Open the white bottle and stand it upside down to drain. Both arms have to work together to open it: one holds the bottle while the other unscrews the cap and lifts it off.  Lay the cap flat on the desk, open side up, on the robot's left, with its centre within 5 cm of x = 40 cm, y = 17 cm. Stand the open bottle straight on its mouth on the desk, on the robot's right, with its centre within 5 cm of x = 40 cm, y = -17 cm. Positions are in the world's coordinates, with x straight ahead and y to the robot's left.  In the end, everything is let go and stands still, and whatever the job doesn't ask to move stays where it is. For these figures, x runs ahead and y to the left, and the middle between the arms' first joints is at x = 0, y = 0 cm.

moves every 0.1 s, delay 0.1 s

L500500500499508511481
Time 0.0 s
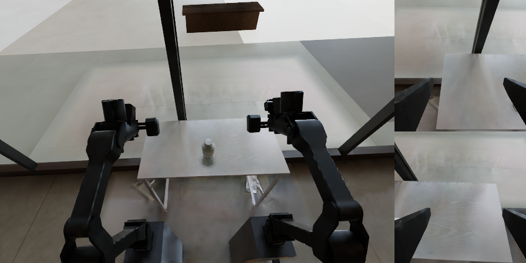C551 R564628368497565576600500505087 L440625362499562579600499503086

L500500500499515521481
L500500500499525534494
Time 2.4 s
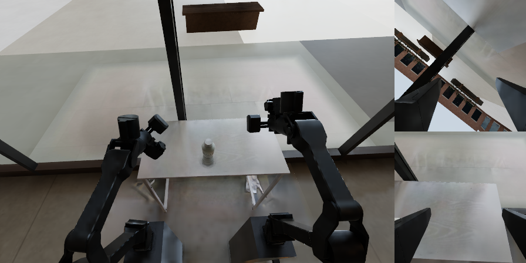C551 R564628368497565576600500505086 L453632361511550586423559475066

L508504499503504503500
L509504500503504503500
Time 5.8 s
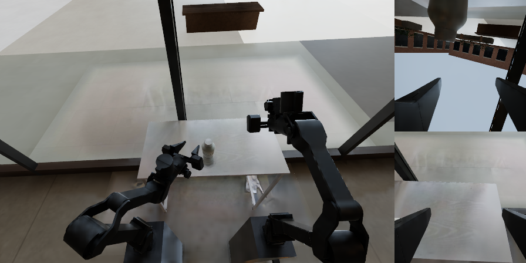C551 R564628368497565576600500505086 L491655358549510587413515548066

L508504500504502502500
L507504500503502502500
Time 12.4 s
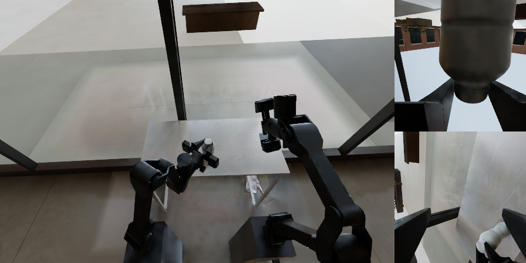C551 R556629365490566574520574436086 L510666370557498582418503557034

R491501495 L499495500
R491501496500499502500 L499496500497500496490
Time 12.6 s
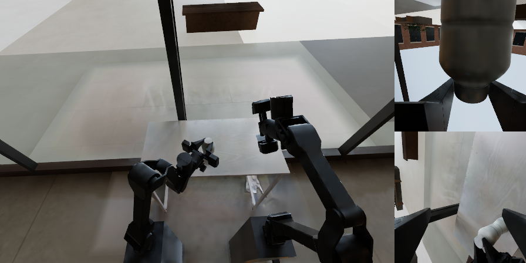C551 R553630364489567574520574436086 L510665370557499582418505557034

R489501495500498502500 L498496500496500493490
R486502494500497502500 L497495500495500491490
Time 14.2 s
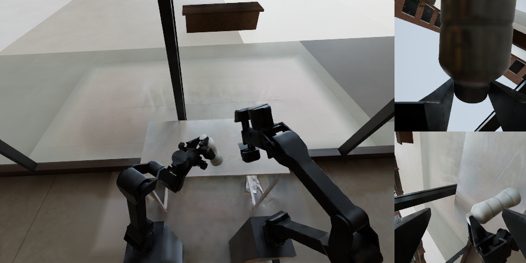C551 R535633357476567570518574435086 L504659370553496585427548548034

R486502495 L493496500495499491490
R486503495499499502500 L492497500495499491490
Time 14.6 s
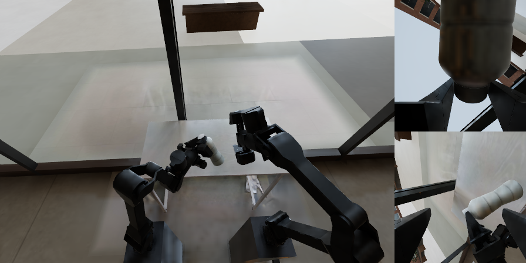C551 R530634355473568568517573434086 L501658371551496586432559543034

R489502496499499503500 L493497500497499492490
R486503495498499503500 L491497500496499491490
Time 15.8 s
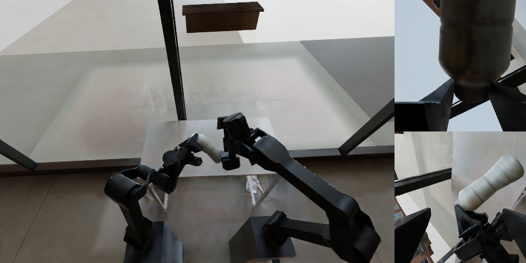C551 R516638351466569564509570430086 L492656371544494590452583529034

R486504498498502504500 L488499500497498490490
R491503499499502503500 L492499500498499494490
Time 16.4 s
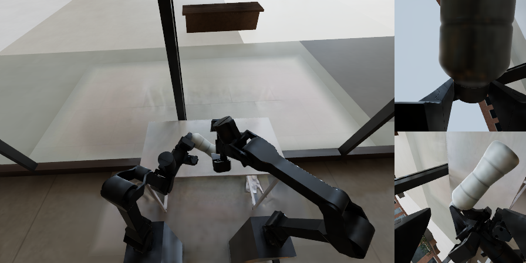C551 R510640350464569563502568427086 L486655371539493592465591522034

R492504500498503503500 L487499500498498492490
R494503501498504503500 L486500500498497491490
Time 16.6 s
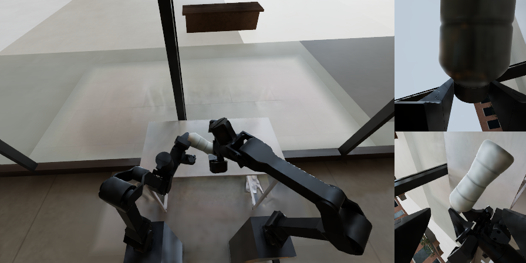C551 R508642350465569563498567426086 L482655371536493593471594519034

R494503501498504503500 L486499500497497490490
R494503502498504503500 L487499500497498491490
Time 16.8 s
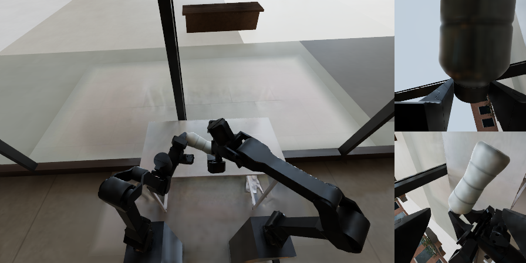C551 R507642350465569563495566425086 L479655371534492594477596516034

R495502501499503502500 L490500500498498494490
R497501501499502502500 L491500500499499495490
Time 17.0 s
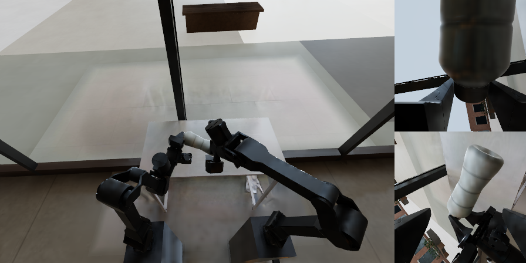C551 R506643350466570563492565424086 L477655372531493595481597514034

R498501501500502502500 L491500500499498495490
R498501502499503502500 L491500500499498495490
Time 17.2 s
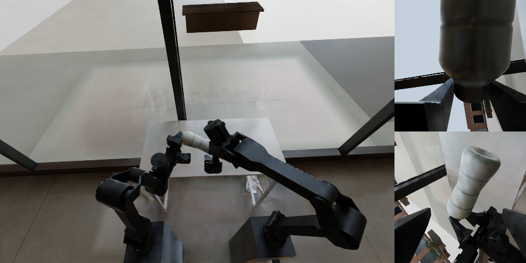C551 R505643351465569563490565424086 L475655372530492595484598513034

R498501502 L492500500499498495490
R498501501499502501500 L493500500499499495490
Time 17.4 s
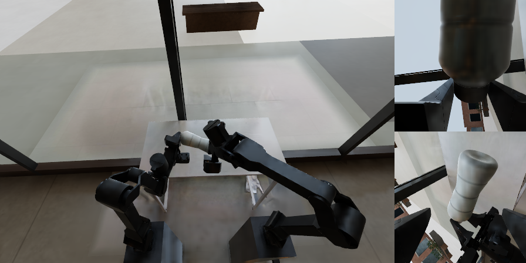C551 R505644351466569563488564424086 L474655372529492595487598512034

R499501501 L493501500499499496490
R499501502500502501500 L494500500500499497490
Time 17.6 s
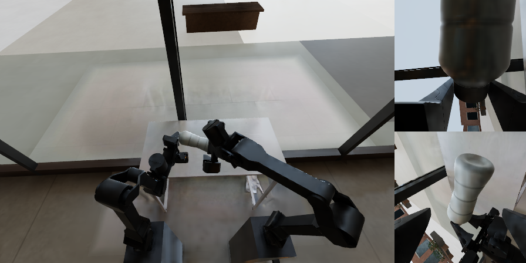C551 R505644351466570563487563424086 L472655372527492596490599511034

L495500500500499497490
R499500501 L496500500499499497490
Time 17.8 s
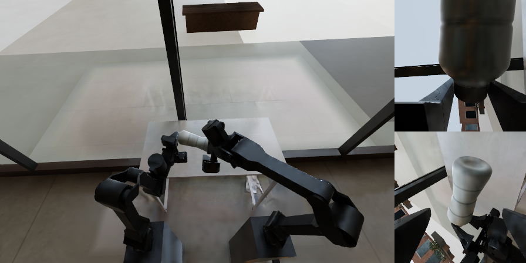C551 R504644351467569564486563424086 L471655372526491596492599512034

R499501501500501501500 L495501500499499497490
L495500500
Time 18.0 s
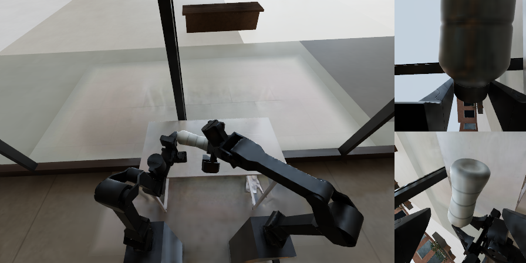C551 R504644352467569564486563424086 L470655372526492596494599510034

R499500501499502501500 L495500500500499497490
L495501500499499497490
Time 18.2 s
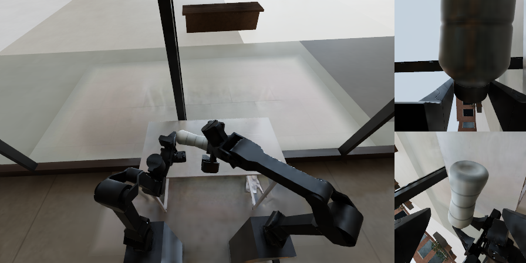C551 R504645352467569564485563424086 L469655372524491597495599510034

R499500501 L496501499499499497490
R500500501500501501500 L496501499
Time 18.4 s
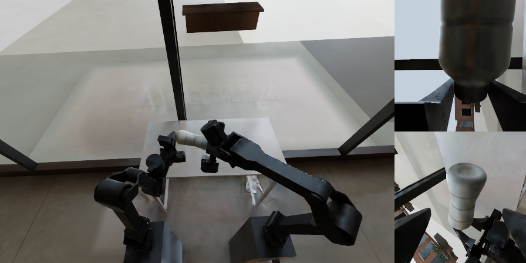C551 R504645352467570564483562424086 L469655372524491597497600509034

R500500501 L495500500500499497490
R499501501500502501500 L495500500500499497490
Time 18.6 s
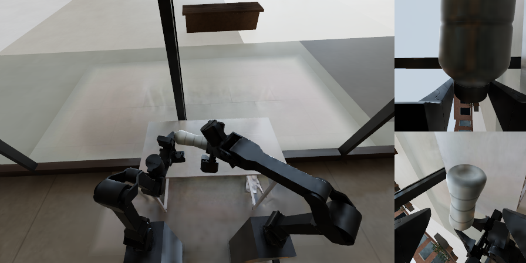C551 R504645352467570564483562424086 L467655372523491597499600509034

L496500500
hold
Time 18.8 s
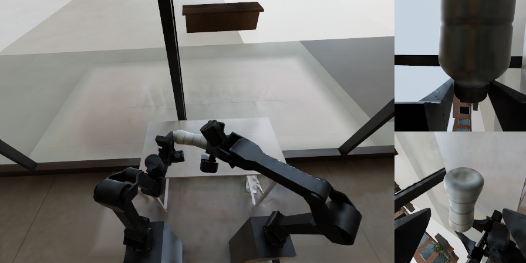C551 R504645352468569564481562424086 L467655372522491597500600509034

hold
hold
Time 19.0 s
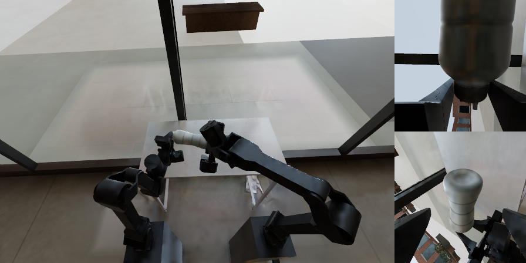C551 R504645352468569564481562424086 L466655372522491597500600509034

hold
R498504504
R496507509502499501500
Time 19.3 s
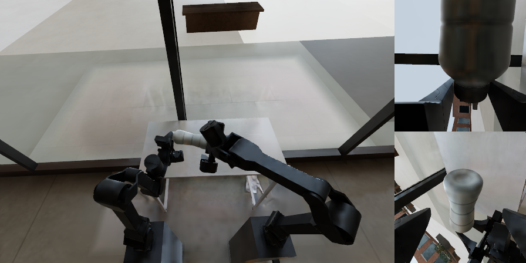C551 R504645352468569565481562424086 L466655372522491597500600509034

R496508510
R496508510502499501500
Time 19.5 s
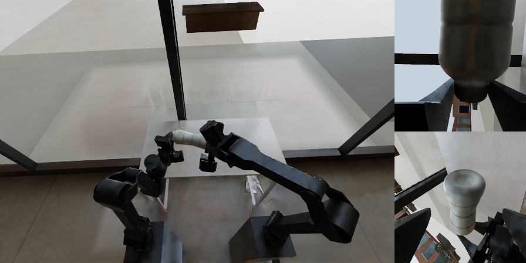C551 R503647355467568565481563425086 L466655372522491597500600509034

R495508510502499501500
R495508509503499501500
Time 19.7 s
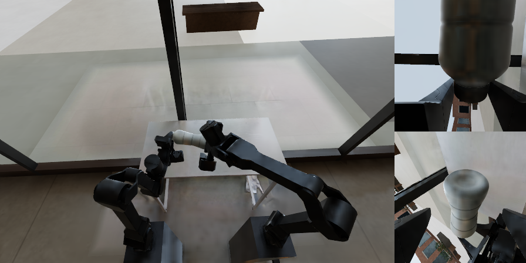C551 R502649356466567566481564425086 L466655372522491597500600509034

R496507508
R497505507
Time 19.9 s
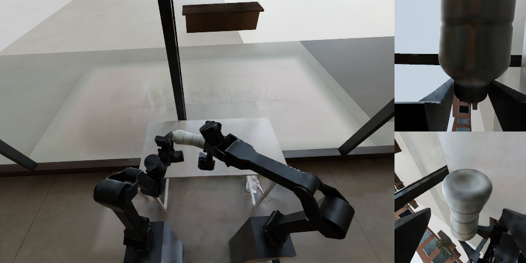C551 R501651358465566567481565426086 L466655372522491597500600509034

R497505507501500500500
R497505506
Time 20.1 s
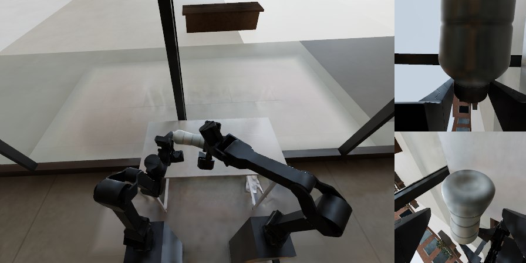C551 R501652360465565567481565427086 L466655372522491597500600509034

R497504506501499501500
R497504505
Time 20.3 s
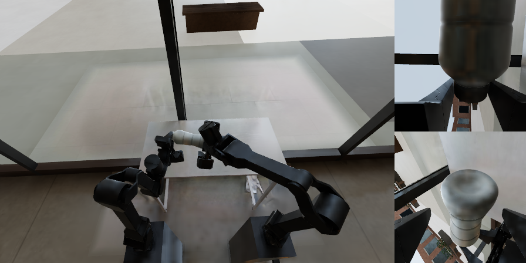C551 R500653361465565568481566427086 L466655372522491597500600509034

R497504504
R498503504501500500500
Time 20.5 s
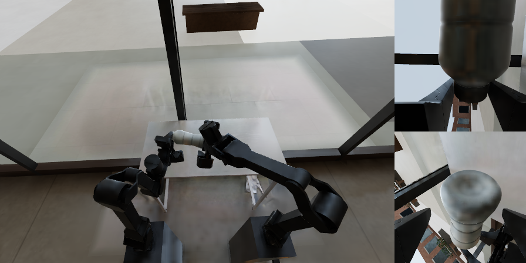C551 R500654362464565567481566427086 L466655372522491597500600509034

R498502504
R498503504
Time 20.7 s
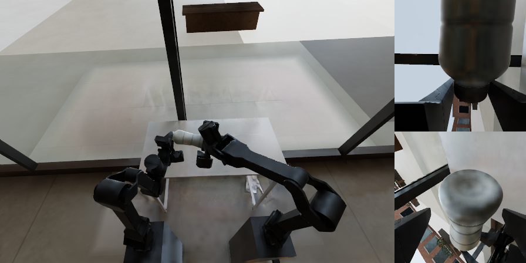C551 R499654363464564568482566428086 L466655372522491597500600509034

R499502503
R499502503501500500500
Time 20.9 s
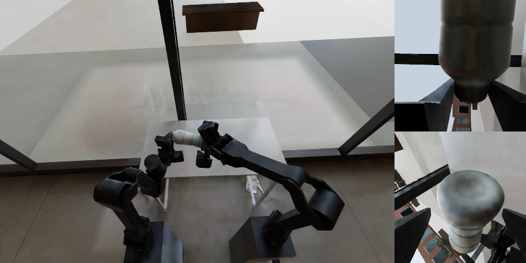C551 R499655363465564568482566428086 L466655372522491597500600509034

R498502503
R498503503
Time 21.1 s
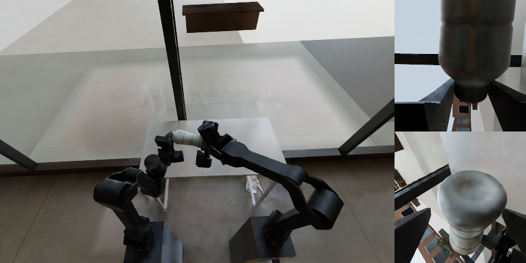C551 R499655364465564568482567428086 L466655372522491597500600509034

R498502504
R498501504
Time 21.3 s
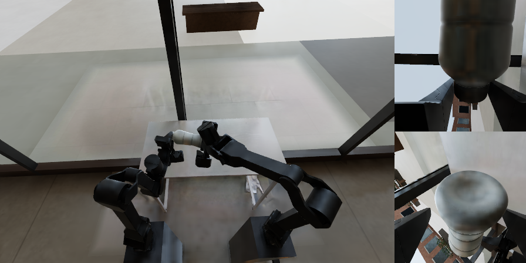C551 R498656364465564568482567428086 L466655372522491597500600509034

R498501503
R499502504
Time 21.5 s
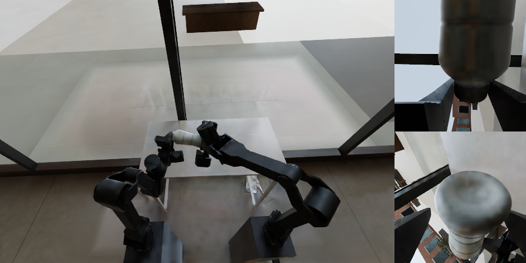C551 R498657365465564568482567428086 L466655372522491597500600509034

R498501503
hold
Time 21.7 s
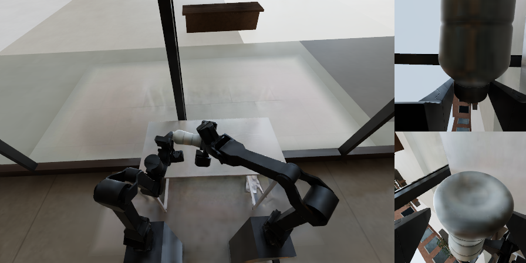C551 R498657366465564568482567428086 L466655372522491597500600509034

hold
hold
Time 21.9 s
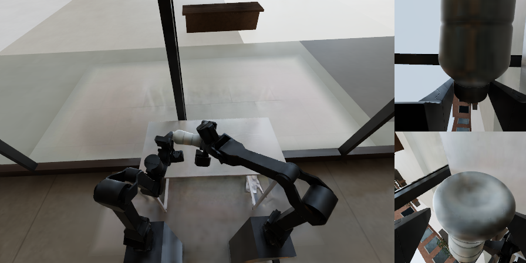C551 R498657366465564568482567428086 L466655372522491597500600509034

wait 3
R500500500500499500492
R500501500500499500492
R500500500500500500485
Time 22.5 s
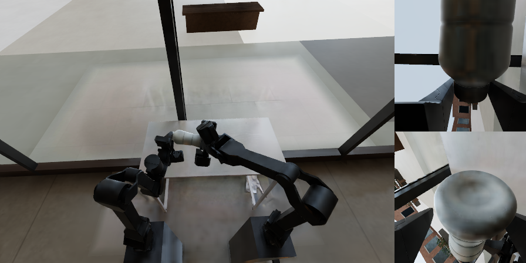C551 R497657366464564568482567428076 L466655372522491597500600509034

R501500500500500500485
R501500500500501500485
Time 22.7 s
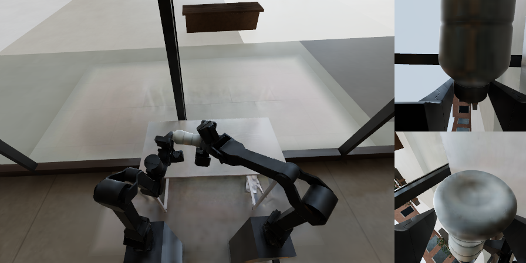C551 R497657366464564568482567428060 L466655372522491597501600509034

R501500500500500500485
R501499501500500500492
